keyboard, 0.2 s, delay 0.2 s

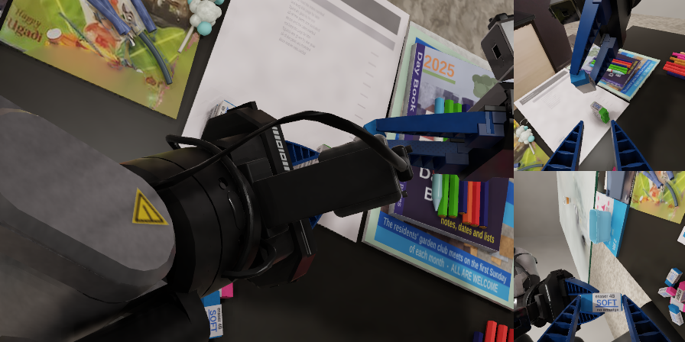R 397 495 231, -93 38 1, 38 93 2, 44. L 337 510 191, 82 38 42, 41 11 -90, 27. Camera 708, 47 83 31, 87 -49 0

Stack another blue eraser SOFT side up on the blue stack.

R> a8 f34 w16 i17 q9 l11 x11 L> f16 s11 i6 e8 j13
